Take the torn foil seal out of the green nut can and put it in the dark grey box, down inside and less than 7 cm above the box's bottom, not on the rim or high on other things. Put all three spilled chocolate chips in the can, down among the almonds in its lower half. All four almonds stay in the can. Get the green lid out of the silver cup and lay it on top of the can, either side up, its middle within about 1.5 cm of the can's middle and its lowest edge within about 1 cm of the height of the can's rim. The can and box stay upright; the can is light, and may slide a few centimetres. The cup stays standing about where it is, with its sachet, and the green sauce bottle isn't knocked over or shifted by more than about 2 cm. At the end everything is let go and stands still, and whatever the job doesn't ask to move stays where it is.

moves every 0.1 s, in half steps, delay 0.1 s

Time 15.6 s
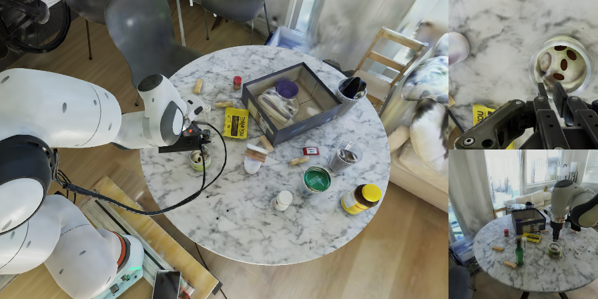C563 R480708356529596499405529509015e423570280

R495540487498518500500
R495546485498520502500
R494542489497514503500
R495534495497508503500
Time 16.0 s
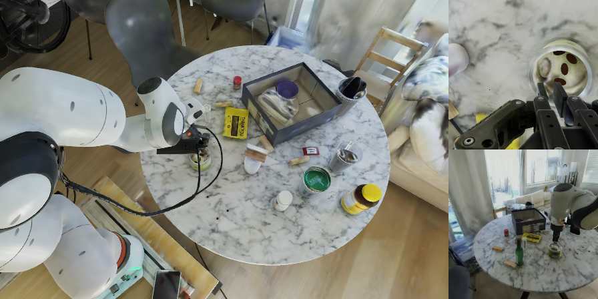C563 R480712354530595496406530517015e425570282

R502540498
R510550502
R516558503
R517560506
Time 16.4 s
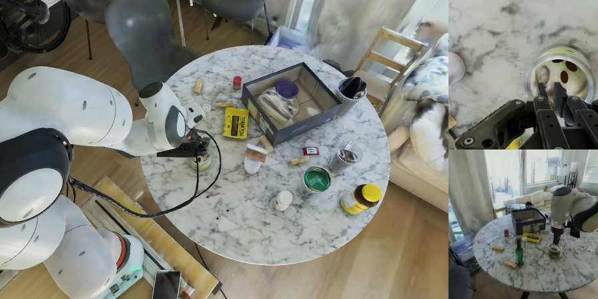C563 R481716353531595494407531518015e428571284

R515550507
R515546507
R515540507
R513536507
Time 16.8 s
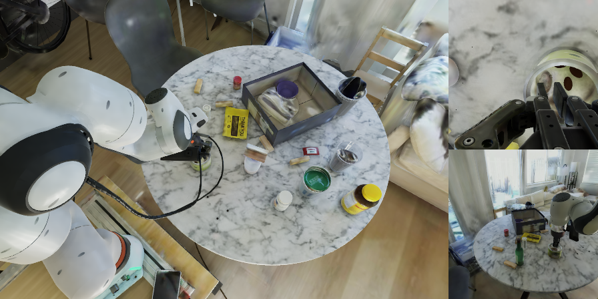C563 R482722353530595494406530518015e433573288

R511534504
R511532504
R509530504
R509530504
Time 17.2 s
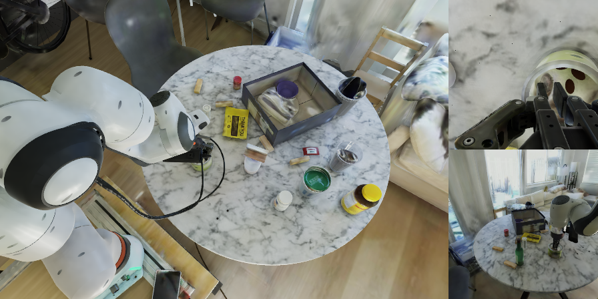C563 R483724353530595494406530518015e435574290

R509530504
R507526504
R507522504
R505518505
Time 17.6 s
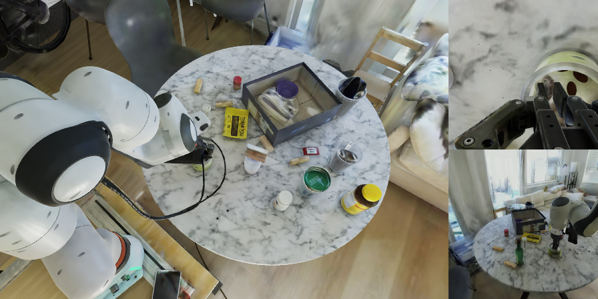C563 R484726353530595494406530518015e437575291

R505516505
R505514503
R503514503
R503514503
R503514503
R503514503
R503514503
R503512503
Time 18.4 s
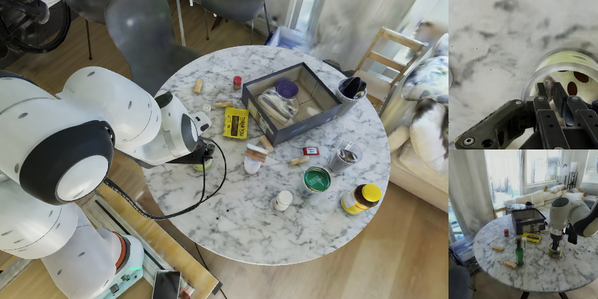C563 R484727353529595494406530518015e438575292

R502510502
R499504504
R499502504
R497500503
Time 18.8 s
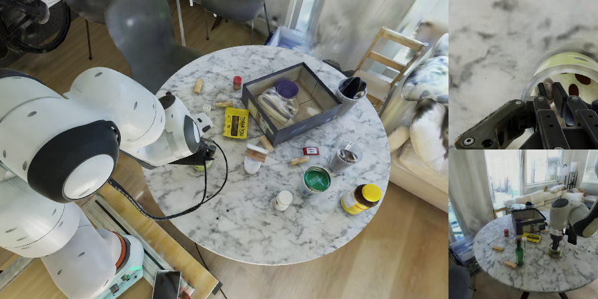C563 R484728353528596494406529519015e439576293

R497498503
R497498503
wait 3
R498498502500500500485
R498500500500500500485
R500500498500500500488
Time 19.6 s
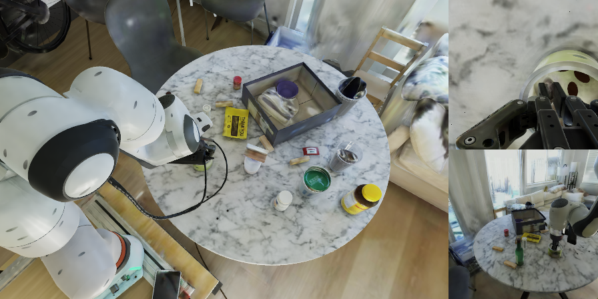C563 R484728353529596495406529518008e439576293

R500500498500500500492
R500500498500500500492
R498500500500500500492
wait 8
R490482500
R481466502
R475446503
R469428502
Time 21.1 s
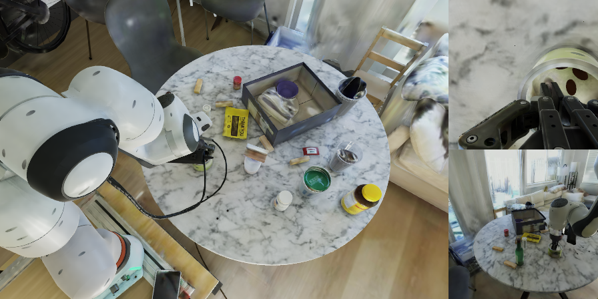C563 R483726356528596496406528520008e436575291

R473404490
R480386479494498499493
R487368475495498497493
R488356471495500497493
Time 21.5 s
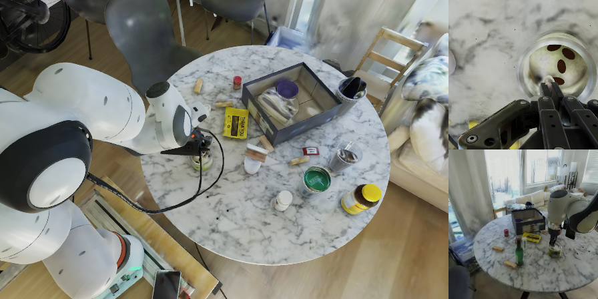C563 R482714358528596497406528521008e428572285

R497340477496508499493
R504328482498518502493
R526326502499524504493
R547328520501528506493
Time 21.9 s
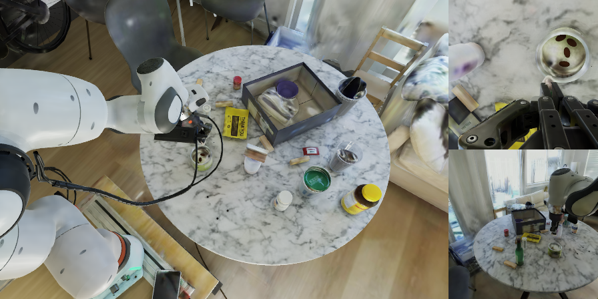C563 R484691358529595495409529530008e417569274

R571346542500528508493
R588364556500528510493
R606392570499530512493
R622416581499532514493
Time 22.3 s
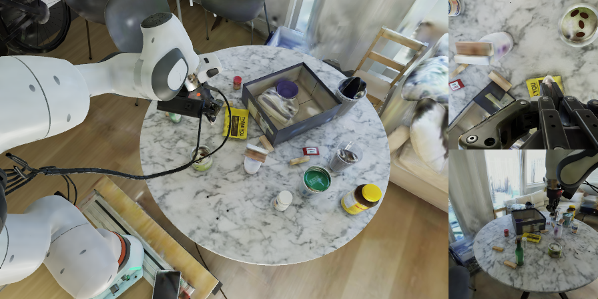C563 R496666364529595494415529544008e417569273

R636446592501534515493
R644468600501534515493
R650500604501536515493
R652522604501536515493
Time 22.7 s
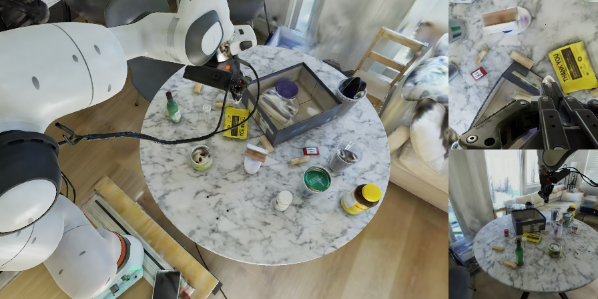C563 R520658378526596492425525561008e433574288

R647556599503536515493
R644580592503534515493
R629610577503534515493
R617630566503534513493
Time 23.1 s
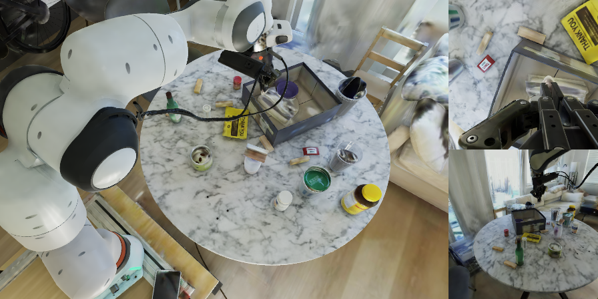C563 R539667388523597491434522572008e449584301

R594650549505536513493
R578660539507536514493
R560664527510534512493
R551664519510534510493
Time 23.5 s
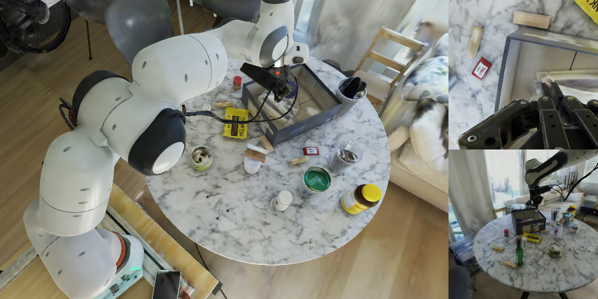C563 R552691392518598488447520583008e462600312

R536652512510526508493
R527638508509518508493
R522624505507510506493
R518614504507506506493
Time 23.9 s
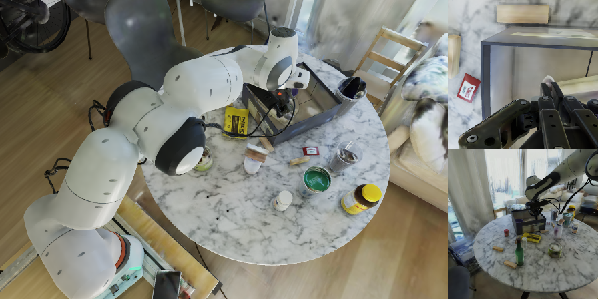C563 R557716391515598488456518588008e468612317

R514590503507502506493
R511568504507502506493
R509538504505502505493
R507516506505502505493
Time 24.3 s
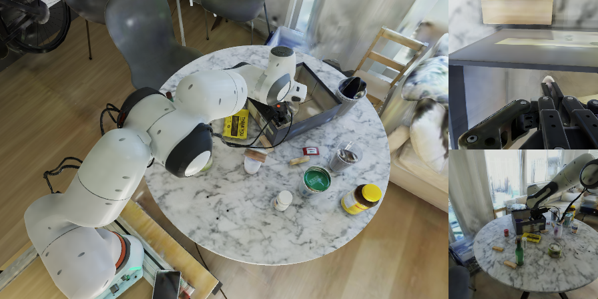C563 R558726391515598488456517588008e471617318

R505504507505502505518
R501500506505502505518
R499502506505502505517
R499504504505502507508
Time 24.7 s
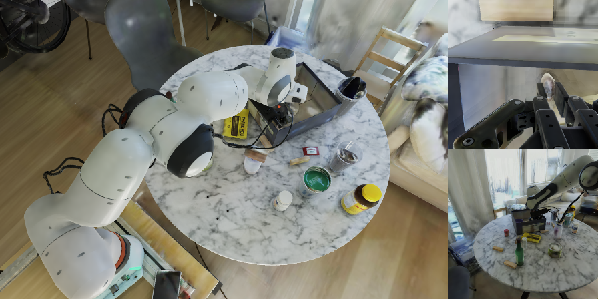C563 R559726391516598489456517588025e471619319

R497504503505502507500
R497504503505502507500
R497504503505502507500
R497504503505502507500
R497504503505502507500
R498504502503500505500
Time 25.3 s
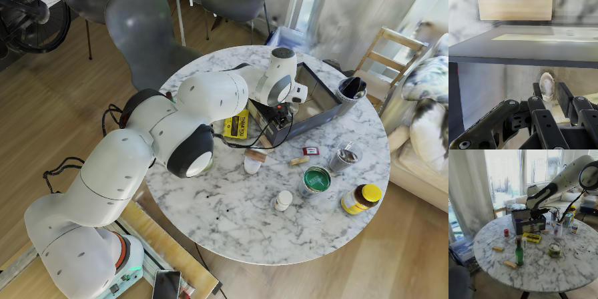C563 R559726391515598489457516589025e471619319

R498504502
R496504501
R495502503
R495502503
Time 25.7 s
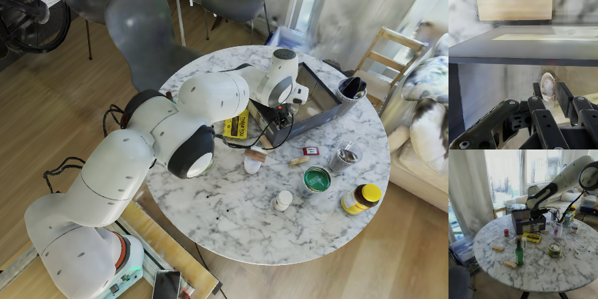C563 R559727391514598490458515589025e472619318

R495500503
R495500503
R495500503
R495500503
R495500503
R495500503
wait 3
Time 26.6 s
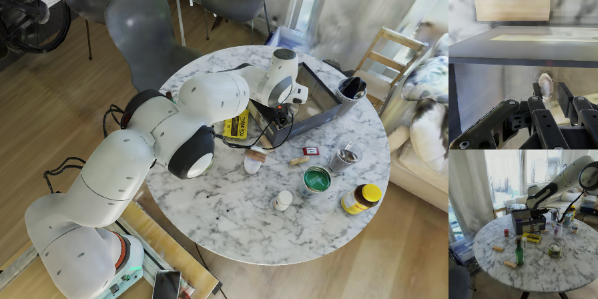C563 R558727392513599490457515589025e472619318

hold
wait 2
R496476501
R493450505
R489414506
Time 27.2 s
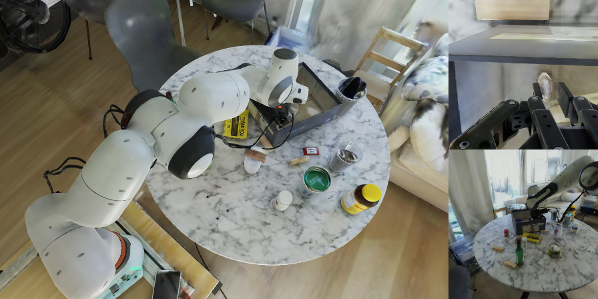C563 R559726393514599491456514589025e471618318

R481384504
R475358503497502503500
R467344499
R459334483499502504500
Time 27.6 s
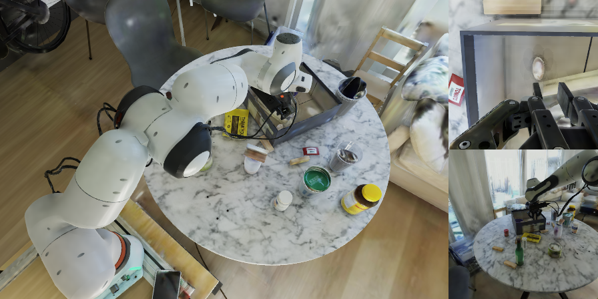C563 R557708395513599492457513589025e469612316

R449330469
R434338435499502504500
R420350407499502506500
R405378371499502506500
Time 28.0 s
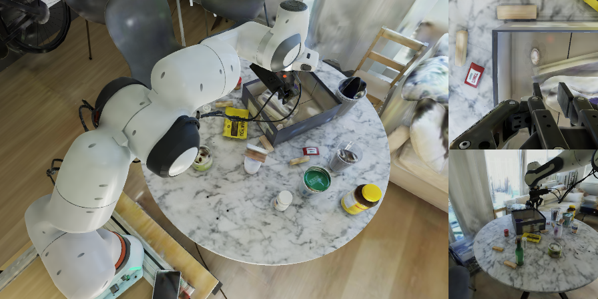C563 R553683392512599493457511590025e463599310

R394400344499504506500
R385432322499504506500
R379454311501504506500
R378482306
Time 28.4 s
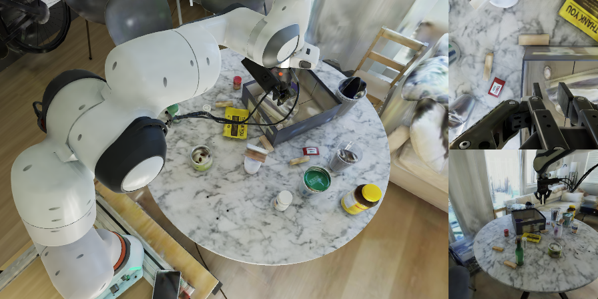C563 R542669373507599493458510590025e451583297

R382502305506502501500
R386526306506504501500
R388542308506504499500
R395562314506504499500
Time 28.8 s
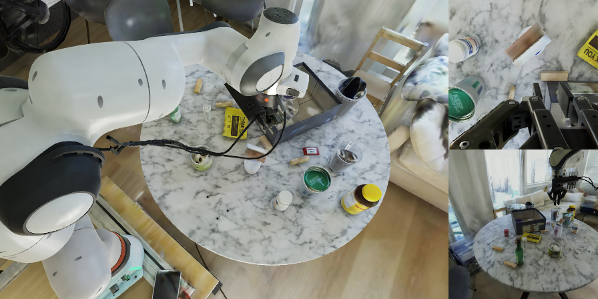C563 R529670348504600493458508590025e436572282

R397574323509504498500
R405592334509504498500
R408606345509504498500
R417622364509504498500
